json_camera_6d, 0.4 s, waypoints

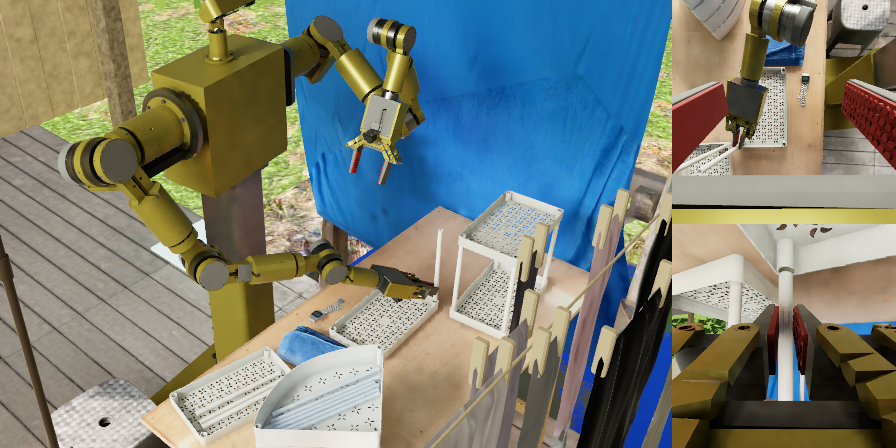R 256 174 2086, 75 16 64, -51 -49 71, 11. L 77 -114 1910, -26 94 23, -78 -35 52, 80. Camera 1401, 0 -83 -56
{"right": {"position": [0.256, 0.174, 2.086], "rotation": [-0.429, 0.859, 0.280, -0.507, -0.486, 0.712], "gripper": 0.011}, "left": {"position": [0.077, -0.114, 1.910], "rotation": [-0.565, 0.050, -0.824, -0.783, -0.347, 0.516], "gripper": 0.080}}

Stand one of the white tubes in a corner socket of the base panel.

{"right": {"position": [0.257, 0.180, 2.091], "rotation": [-0.426, 0.861, 0.279, -0.508, -0.483, 0.713], "gripper": 0.000}, "left": {"position": [0.076, -0.113, 1.912], "rotation": [-0.566, 0.051, -0.823, -0.783, -0.346, 0.517], "gripper": 0.083}}
